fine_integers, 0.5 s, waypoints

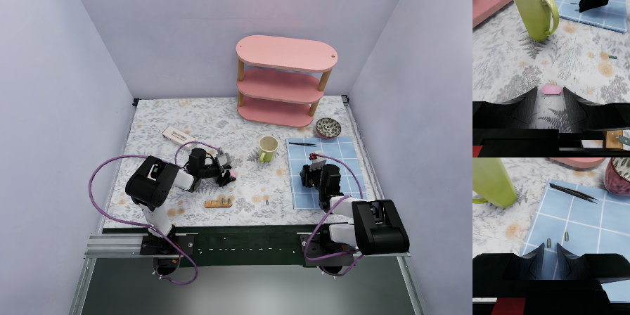R 295 -259 24, 86 24 -46, 27 -96 0, 27. L 301 59 19, 30 -88 -36, -94 -33 1, 58. Camera -177 29 949, 51 1 -86, 0 -100 -1
29518,-25906,2419,-25455,-3491,-15542,2651,30098,5888,1892,17591,-12456,12014,5810

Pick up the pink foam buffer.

29267,-25806,2055,-25509,-3582,-15285,244,30103,5877,1883,17594,-12461,12020,2884
